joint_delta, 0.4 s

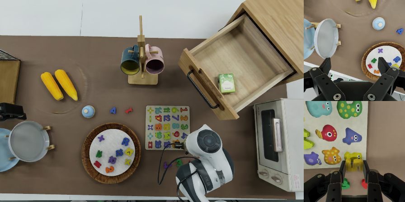R joints 18 -1 7 -140 7 129 25, 379 -184 33, -17 0 -99, -6 -100 1, 36. L joints 1 -5 -2 -94 1 82 -19, 489 418 355, -10 1 -100, 35 -94 -4, 87. Camera 481 -15 859, 15 0 -99, 1 -100 0

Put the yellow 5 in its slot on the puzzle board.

R501507501501509509492464 L500500500500500500500501
